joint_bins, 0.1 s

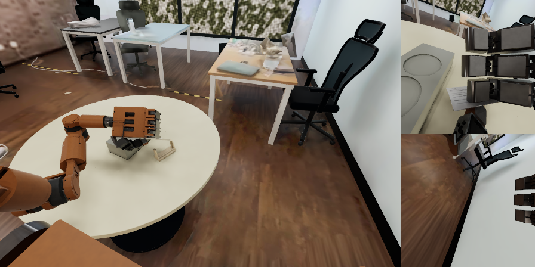R joints 109 -79 -139 -48 -97 92 148, 507 -453 -62, 58 15 -80, -13 99 9, 114, tips -129 -30 147, -227 -163 111, -204 -195 108, -176 -221 95. L joints -114 -65 -132 59 -90 -113 -47, 598 500 113, 50 37 -79, 85 -37 36, 0, tips -139 71 116, -97 68 100, -68 87 98, -48 112 89. Torso joints 515. Base. Head 24 39. Camera 80 21 673, 72 31 -62, 41 -91 2

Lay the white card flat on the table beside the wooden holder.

128 128 128 128 128 128 128 255 128 128 128 128 128 128 128 128 128 128 128 128 128 128 128 131 127 128 127 0 128 128 128 128 128 128 128 128 128 128 128 128 128 128 128 128 128 128
